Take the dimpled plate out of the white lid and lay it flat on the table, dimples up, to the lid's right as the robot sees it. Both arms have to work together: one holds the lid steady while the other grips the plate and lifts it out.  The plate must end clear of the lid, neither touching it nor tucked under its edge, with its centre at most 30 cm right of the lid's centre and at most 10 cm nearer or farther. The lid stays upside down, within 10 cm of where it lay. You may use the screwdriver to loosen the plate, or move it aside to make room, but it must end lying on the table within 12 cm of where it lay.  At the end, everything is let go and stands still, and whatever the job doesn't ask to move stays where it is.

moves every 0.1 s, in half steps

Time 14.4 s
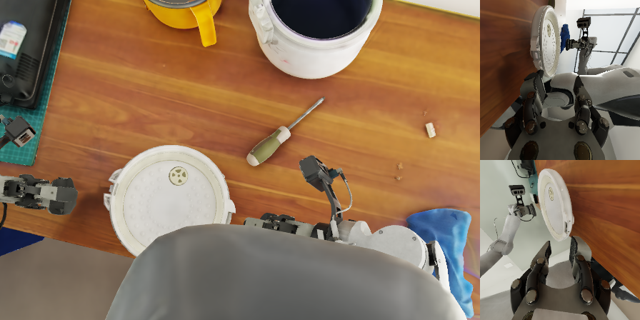C579 R504737266416549521548587486035e568700175 L433732278598521494520402499053e377668223

hold
R498510500500500500474 L504520501500500500478
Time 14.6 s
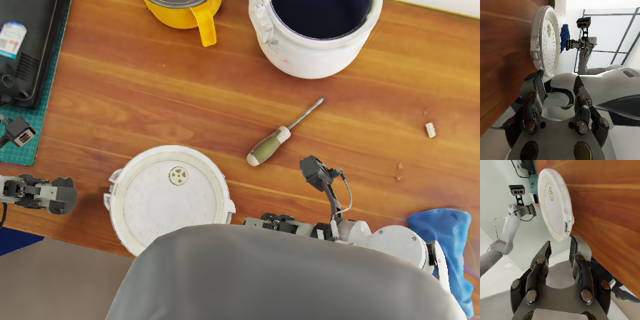C579 R504737266416549521548587486030e568700175 L433733278598521494521402498050e378669224

R494520501500500500474 L510544500500500500478
R492524501500500500485 L518554499500500498486
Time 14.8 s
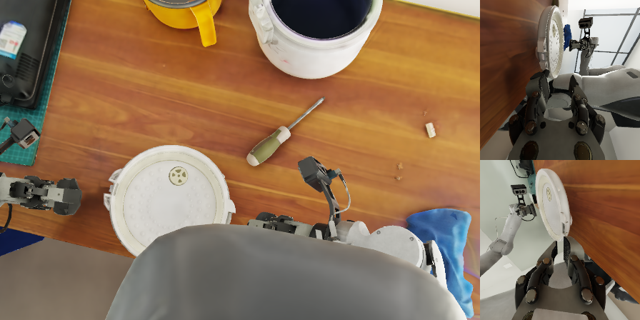C579 R503739266416549521548587486010e567700176 L434738278598521494520402498034e380672225

R492522503 L518552501
R494514503e509500505 L512532500
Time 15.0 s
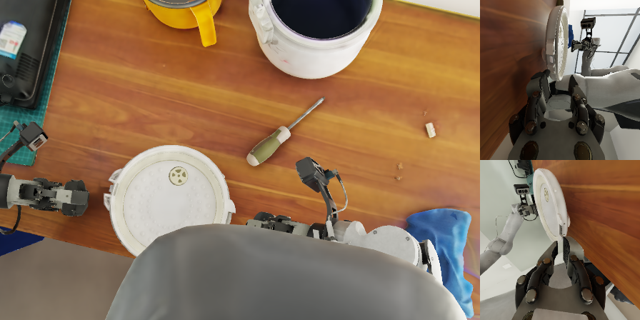C579 R502741267416549521547587487009e567700176 L436742278598520495520402499033e382674228

R494512501e511500504 L516524500
R496514499 L518524499
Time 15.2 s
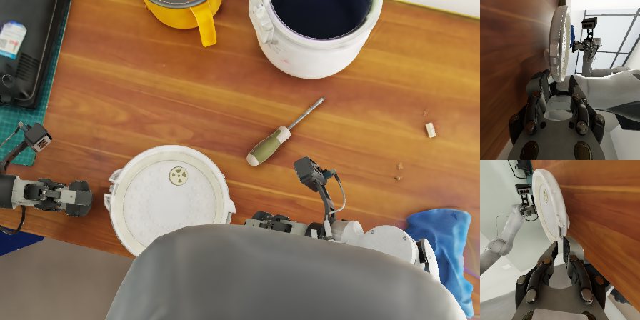C579 R502742267416549521547587487009e568700177 L437745278598520494520402499033e384675229

R496514501 L522526499e513510516
R496508503 L514518500e505502517
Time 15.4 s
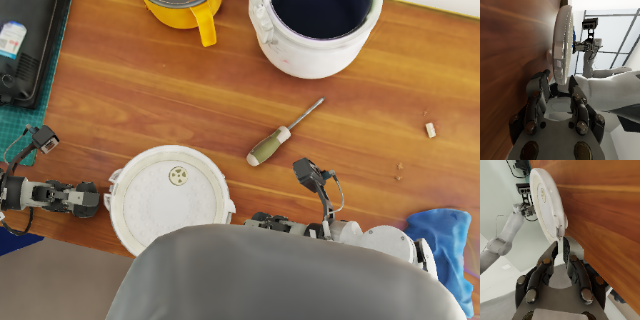C579 R502743267416549521548587486009e568700177 L440747278598520495520402499033e385676230

R494510503 L512510498
R492512503 L512506500
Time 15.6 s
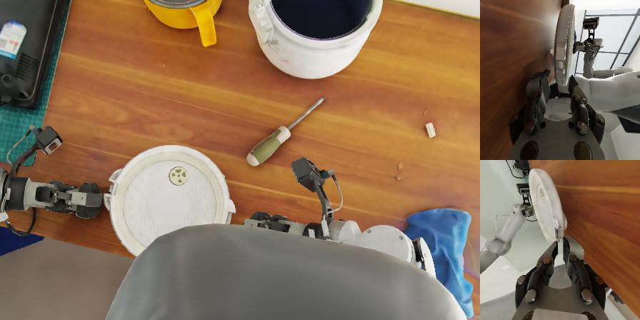C579 R501744267416549521548587486009e568700177 L440748278598520495520402499033e385676231

R490514502 L514504500
R492508501 L512502498
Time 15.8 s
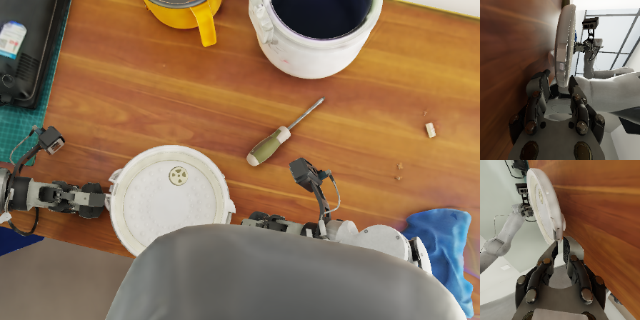C579 R500746267416549521548587486009e567700178 L441748278598520495520402498033e385677231

R492506501 L508500499
R492506503 L508500499e495492509
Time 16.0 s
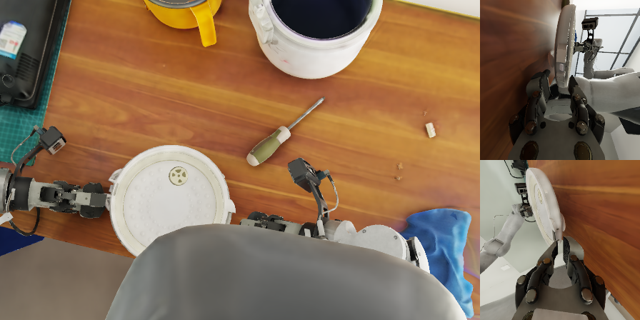C579 R500746267416549521548587486009e567701178 L442748278598520495520402499033e385676231

R490508504 L510500498e495492509
R490508504 L506500497
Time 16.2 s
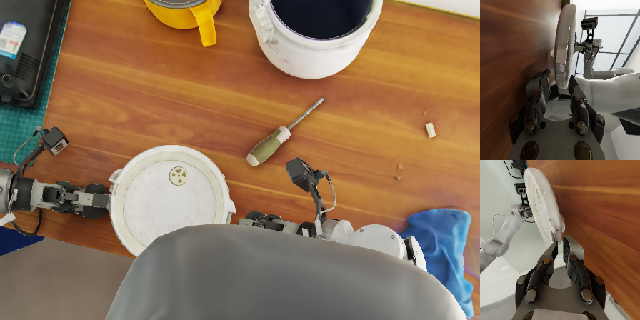C579 R499747267416549521548587486009e566701178 L443749277598520495520402499033e385676232

R492504503 L504500499
L502500500500502500467
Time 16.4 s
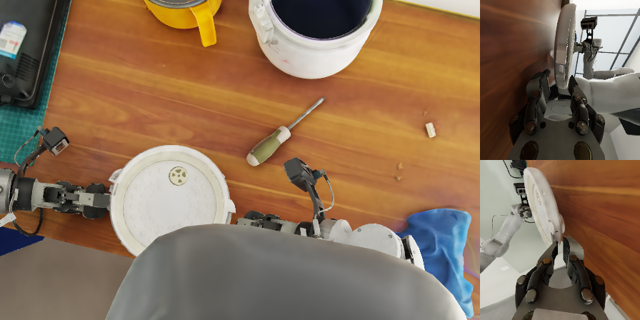C579 R499748267416549521547587486009e566701179 L443749278598520494520402499026e385676232

L502500500500502500467
L502500500500500500480
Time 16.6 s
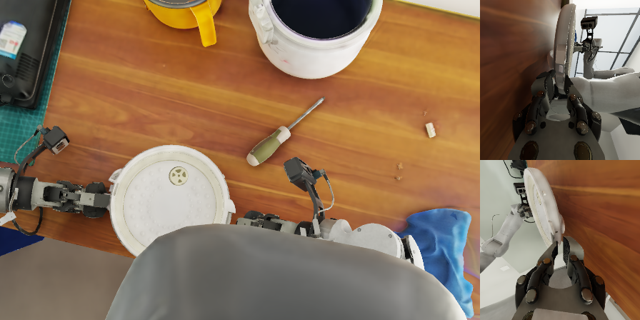C579 R499748268416549521547587486009e566701179 L443748278598520494520402498015e385676233

L502500498500500500486
L502500498500500500486
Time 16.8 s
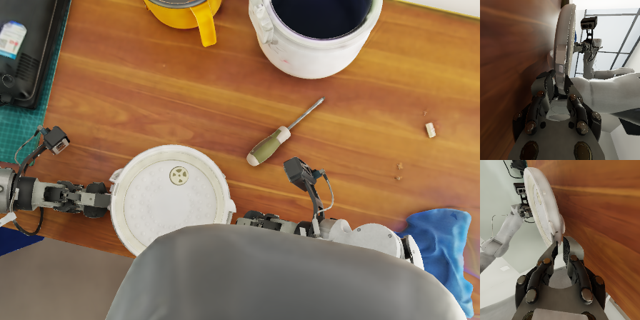C579 R498748268416549521548587486009e566701179 L443748278598520494520402498015e385676232

L500500498500500500486
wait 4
R496496501
R492494501500502500500
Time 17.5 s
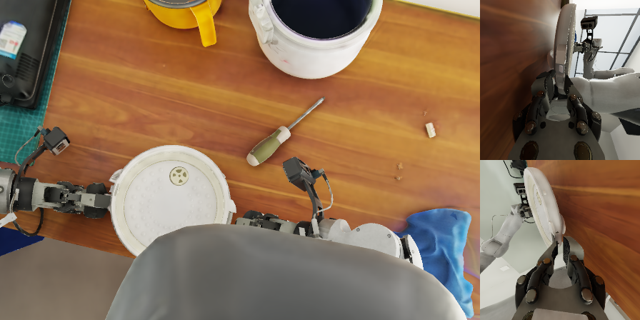C579 R498747268416549521548587487009e566701179 L443748277598520494520402499015e385676232

R486496502
R482498501
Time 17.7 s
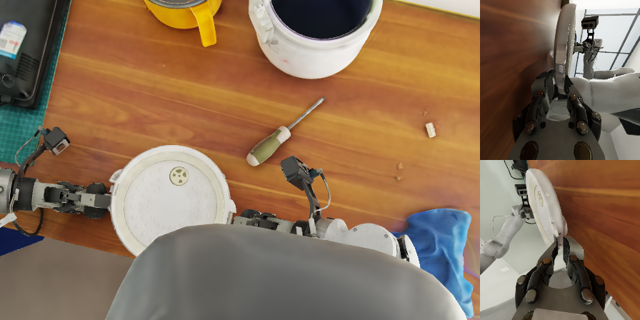C579 R496747268416549522548587487009e565701179 L443748277598520494520402499015e385676232

R482500503
R486500504
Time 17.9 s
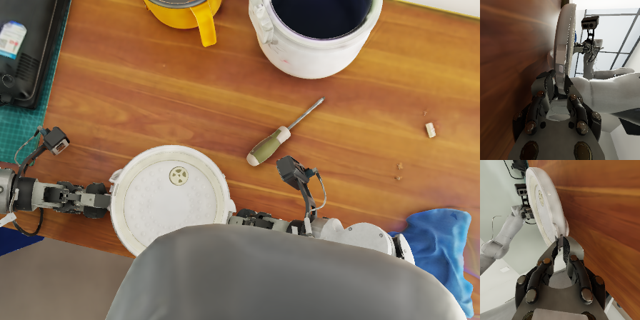C579 R495747268416550522548587486009e564701179 L443748277598520494520402499015e385676232

R490500502
R490498500
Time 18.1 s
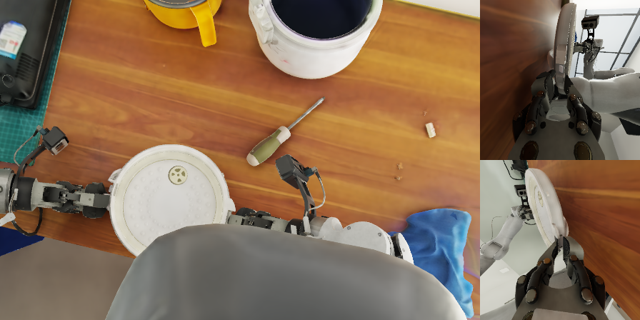C579 R495747269416550522548587486008e564701179 L443748278598520494520402498015e385676232

R490498500500500500492
R488496500500500500492
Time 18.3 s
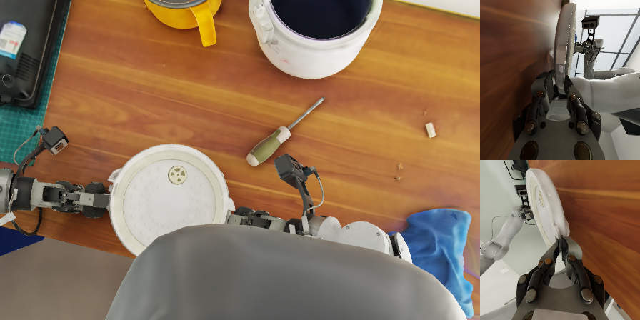C579 R494747269416550523548587487003e564701180 L443748278598520495520402498015e385676232

R490498498496500486500
R491500497492500475500
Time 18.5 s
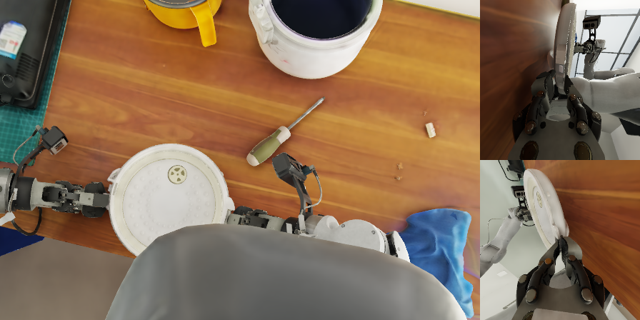C579 R494747269420556522554583484002e564702180 L443748278598520495520402498015e385676232

R493498497491498471500 L504500497
R493498495491498469499 L504500497
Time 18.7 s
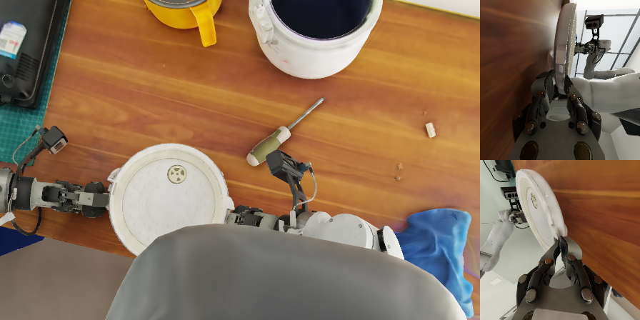C579 R494747270427565520563576482002e564702182 L443748278598520495520402498015e385676232

R493498495495498483499 L506500497
R493498495 L506500497
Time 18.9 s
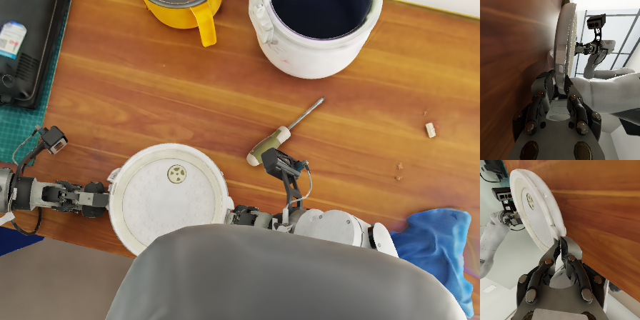C579 R494747270431569519567572481002e564702183 L442748278598520495520402498015e385676232

R495500495 L506500497
R495500495 L506500497
R495500495 L506500497
R495500495 L506500497
R495500495 L506500497
R495500495 L506500497
R495500495 L506500497
R495500495 L506500497
R495500495 L506500497
R495500495 L506500497
R495500495 L506500497
R499494492502498516500 L506500497
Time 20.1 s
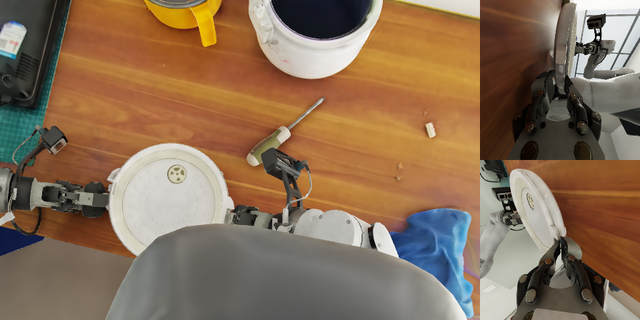C579 R494747270429568519565573482002e564702183 L442748278598520495520402498015e385676232

R505490491507498529500 L506500497
R511492490508500535500 L506500497
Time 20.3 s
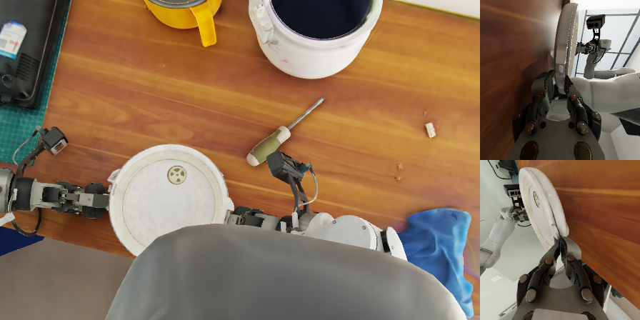C579 R494745269421558521556581486000e565701181 L443749277598520494520402499015e385676232

R513498494508502537500 L504500499
R517502495506502536520
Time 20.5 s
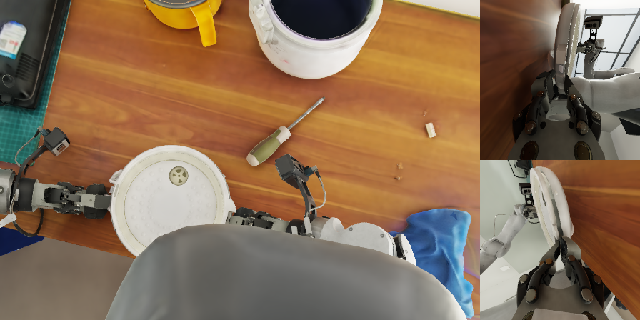C579 R495744268415548522547587488000e565701179 L443749277598520494520402499015e385676232

R517502495505502534520
R513500518504486524514
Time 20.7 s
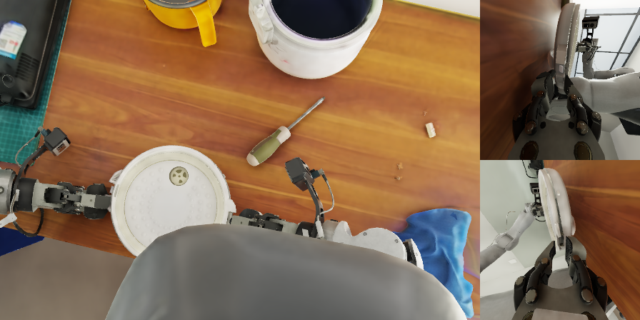C579 R497744268409535521534594491019e565701180 L443749277598520494520402499015e385676232

R510504537500474512500
R509496545503482506500
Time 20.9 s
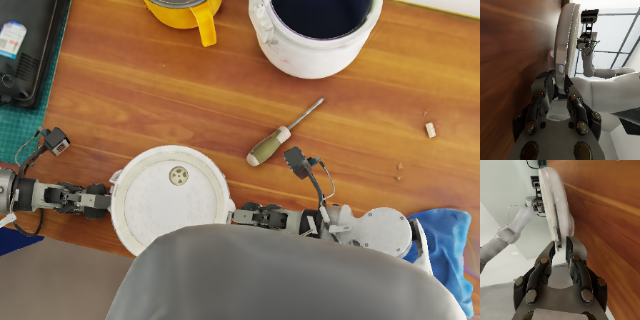C579 R497745270406532514531595494019e566702187 L443749277598520494520402499015e385676232

R496490525500490502500
R483486505498492502500e518498524
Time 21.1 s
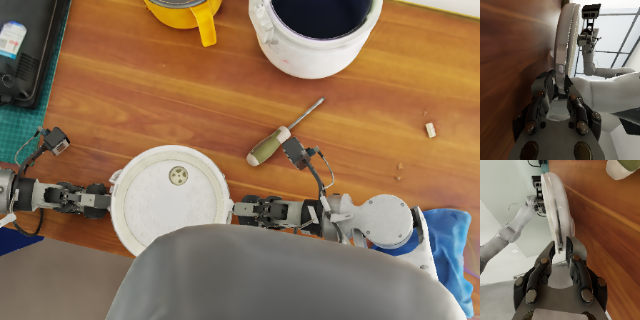C579 R497743274405531511530595495019e566702192 L443749277598520494520402499015e385676232

R486488502500496502481e518498511
R502502498500498498481
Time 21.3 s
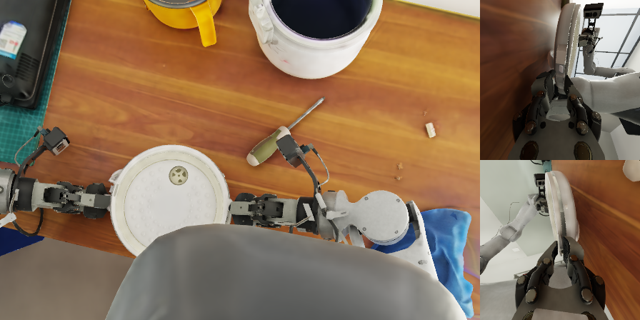C579 R495742274405530509530595496008e568702193 L443749277598520494520402499015e385676232

R504502499500500500492
R502502500500500500495
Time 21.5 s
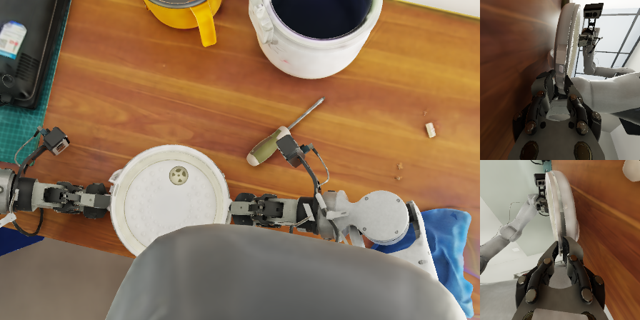C579 R495742274405530509530595496007e568702193 L443749277598520494520402499015e385676232

R502502500500500500495
R502500500500500498495
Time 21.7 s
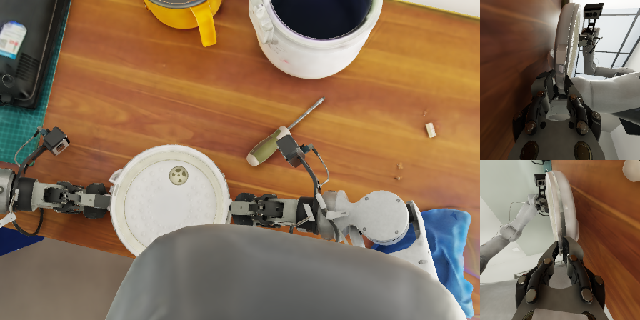C579 R495742274405530509530595496007e568702193 L443749277598520494520402499015e385676232

R502490500
R502482500
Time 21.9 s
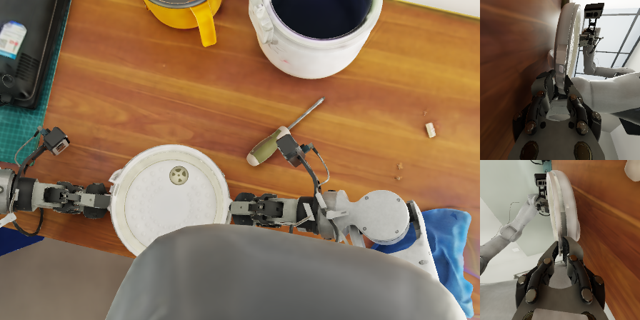C579 R495741274405531509531595496007e568702193 L443749277598520494520402499015e385676232

R500470500
R498462500e523494494
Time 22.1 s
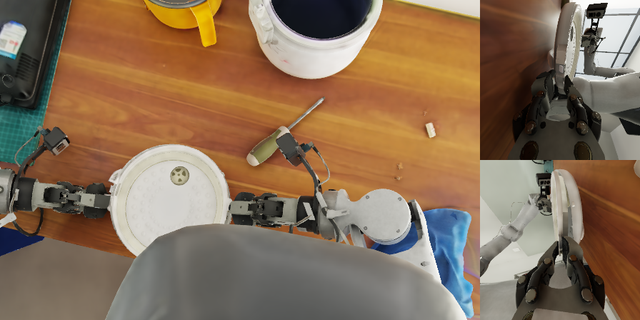C579 R495739274405531509531595496006e568702193 L443749277598520494520402499015e385676232

R500474500e522496499
R502492498
